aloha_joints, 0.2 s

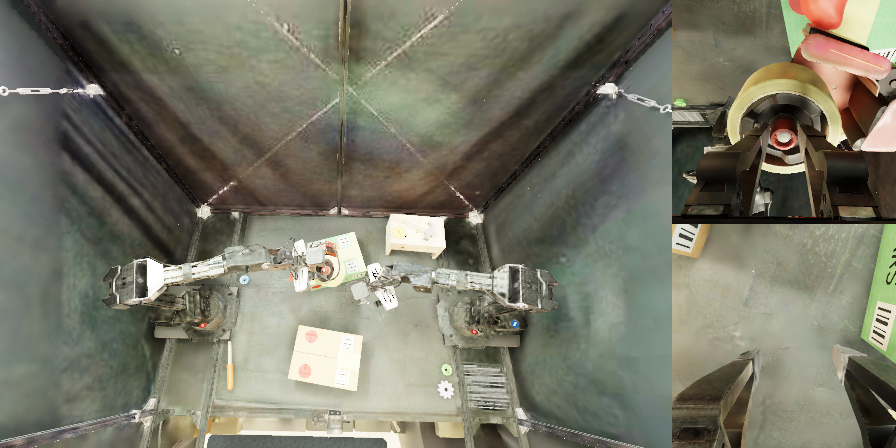R joints -15 -5 29 11 53 -43, 57 -119 120, -9 24 -97, 92 39 1, 54. L joints 17 -13 27 -13 31 19, 107 50 232, 10 -70 -71, 99 12 2, 23. Camera -175 8 1137, 44 0 -90, 2 -100 1
[0.302, -0.230, 0.470, -0.222, 0.548, 0.329, 0.43, -0.259, -0.090, 0.514, 0.195, 0.923, -0.751, 0.99]

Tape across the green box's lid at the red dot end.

[0.326, -0.143, 0.334, -0.198, 0.713, 0.462, 0.00, -0.256, -0.099, 0.514, 0.198, 0.932, -0.761, 1.00]
